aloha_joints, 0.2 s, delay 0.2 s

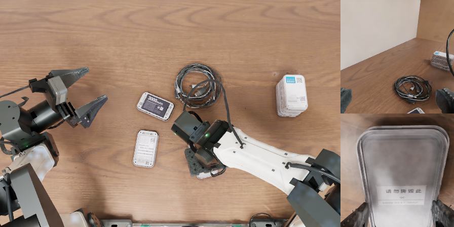R joints 49 98 54 -45 -2 34, 180 -40 27, -2 2 -100, 26 -97 -2, 59. L joints 27 88 27 64 82 -5, 323 227 225, 57 -82 0, -82 -57 1, 75. Camera 26 38 890, 33 2 -95, 0 -100 -2
[0.463, 1.531, 0.478, 1.119, 1.429, -0.083, 0.78, 0.862, 1.718, 0.944, -0.788, -0.038, 0.587, 0.61]

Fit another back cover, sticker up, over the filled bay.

[0.463, 1.531, 0.478, 1.119, 1.429, -0.083, 0.78, 0.874, 1.759, 0.958, -0.780, -0.021, 0.607, 0.77]
